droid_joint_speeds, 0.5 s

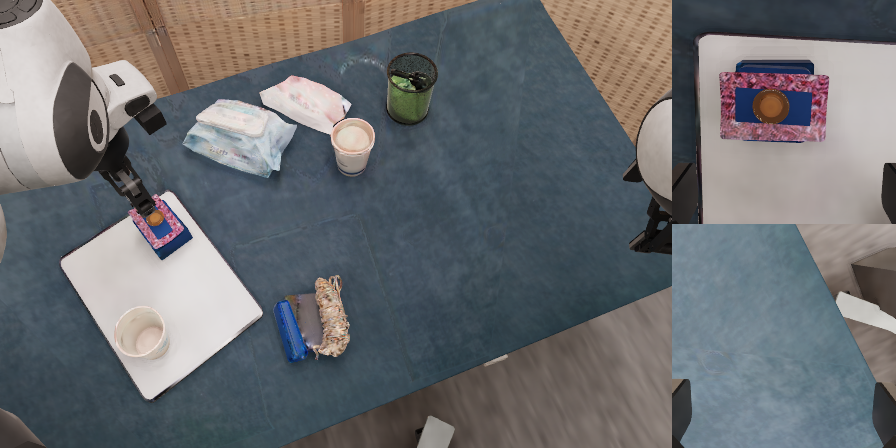R joints -15 -41 -8 -153 -6 112 50, 301 -383 306, 0 0 -100, -91 41 0, 85. L joints 2 9 -6 -122 1 131 14, 561 214 194, 0 0 -100, -90 -44 0, 84. Camera 112 33 871, 42 -12 -90, -27 -96 0

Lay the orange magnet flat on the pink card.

[0.00, 0.00, 0.00, 0.00, 0.00, 0.00, 0.00, 0.00, 0.00, -0.04, 0.00, -0.04, -0.01, 0.00, 0.01, 0.00]
